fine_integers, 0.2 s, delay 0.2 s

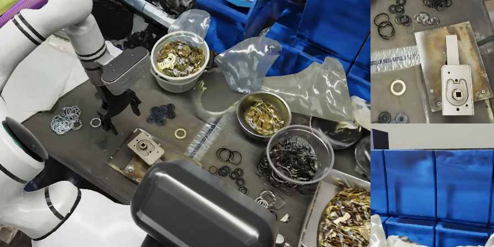R 426 -321 196, 93 25 -25, 27 -96 2, 64. L 270 304 122, -3 -24 -97, -99 17 -1, 63. Camera -49 -70 919, 42 28 -87, 55 -83 0
42560,-32075,19551,-23493,-3333,-18208,6420,27043,30402,12164,18989,-22600,2472,6309

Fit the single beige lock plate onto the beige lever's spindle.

42559,-32075,19550,-23493,-3333,-18208,6420,27103,30750,12394,19047,-22578,2459,6420
